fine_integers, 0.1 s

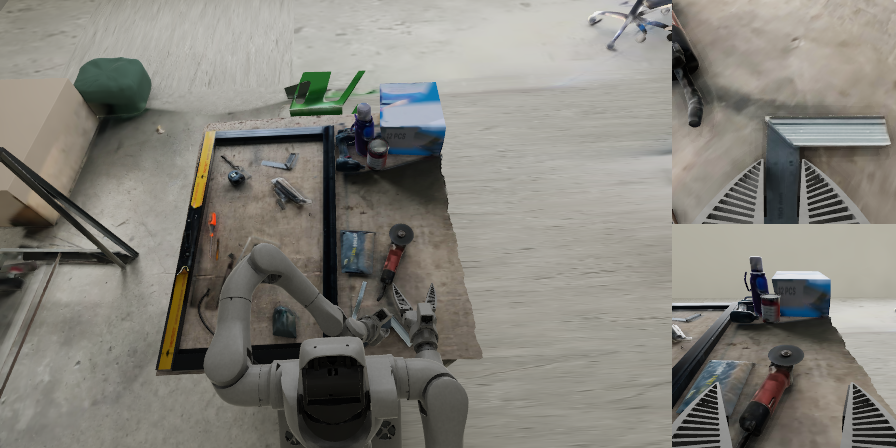R 337 -274 212, 93 -3 -37, -3 -100 0, 119. L 256 -180 22, 28 -41 -87, -83 -56 0, 32. Camera -116 -16 1417, 51 0 -86, -4 -100 -2
33663,-27378,21158,25817,-421,17522,11897,25574,-18045,2175,24976,-13201,6652,3232

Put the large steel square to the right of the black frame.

33663,-27378,21158,25817,-421,17522,11898,25755,-18055,2167,24991,-13173,6663,4743
